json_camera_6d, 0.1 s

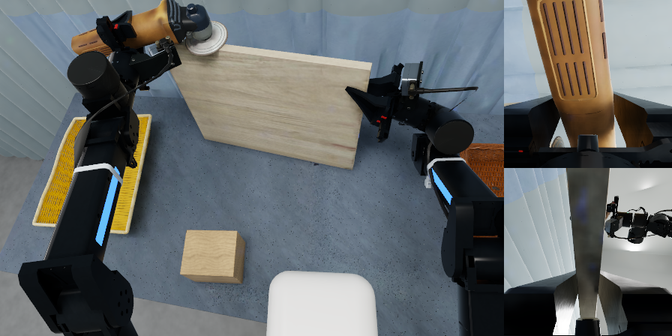R 189 -152 680, -93 -36 -4, -32 86 -40, 17. L -224 -265 681, 4 -90 44, -10 -44 -89, 51. Camera 881, -17 -43 -88
{"right": {"position": [0.189, -0.152, 0.680], "rotation": [-0.180, 0.357, 0.917, -0.319, 0.860, -0.398], "gripper": 0.017}, "left": {"position": [-0.224, -0.265, 0.681], "rotation": [-0.994, 0.008, 0.108, -0.100, -0.437, -0.894], "gripper": 0.051}}

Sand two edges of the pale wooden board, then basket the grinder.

{"right": {"position": [0.180, -0.148, 0.680], "rotation": [-0.171, 0.349, 0.921, -0.300, 0.872, -0.386], "gripper": 0.000}, "left": {"position": [-0.140, -0.261, 0.657], "rotation": [-0.976, -0.119, 0.182, -0.119, -0.411, -0.904], "gripper": 0.006}}
